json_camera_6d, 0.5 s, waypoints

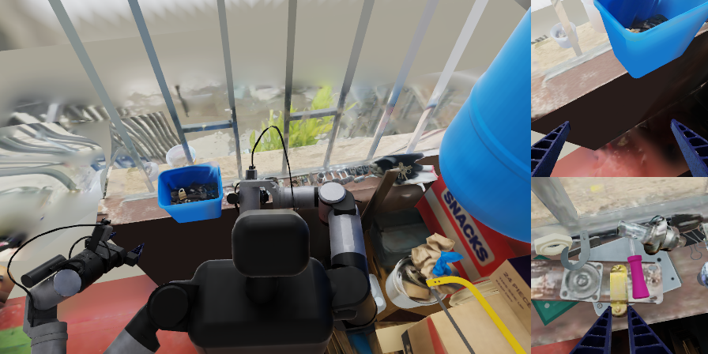R -47 83 1302, 0 -2 100, 100 0 0, 17. L -442 201 1026, 26 -30 92, 94 31 -16, 103. Camera 1155, 0 -56 -83
{"right": {"position": [-0.047, 0.083, 1.302], "rotation": [-0.001, -1.000, -0.016, 1.000, -0.001, 0.002], "gripper": 0.017}, "left": {"position": [-0.442, 0.201, 1.026], "rotation": [0.231, -0.902, -0.364, 0.938, 0.305, -0.163], "gripper": 0.103}}

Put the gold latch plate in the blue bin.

{"right": {"position": [-0.072, 0.000, 1.200], "rotation": [-0.035, -0.998, 0.046, 0.972, -0.023, 0.233], "gripper": 0.003}, "left": {"position": [-0.442, 0.201, 1.026], "rotation": [0.231, -0.902, -0.364, 0.938, 0.305, -0.163], "gripper": 0.103}}
